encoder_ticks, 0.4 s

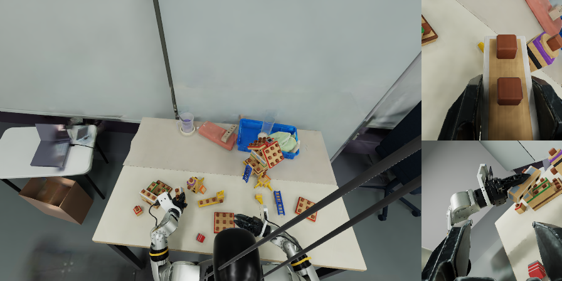R joints 4 -47 1 -29 90 36 35, 214 -44 184, 32 94 12, 69 -15 -71, 49. L joints -11 24 27 -29 -100 56 52, 328 198 136, 90 -8 -43, 20 -79 58, 31. Camera -103 78 1016, 66 -1 -75, 2 -100 3
2088,1515,2063,1716,3069,2459,2443,49,1918,2325,2355,1714,906,2689,2641,31

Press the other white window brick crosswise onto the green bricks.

2088,1515,2063,1716,3069,2458,2443,50,1791,2338,2274,1825,1063,2637,2795,0
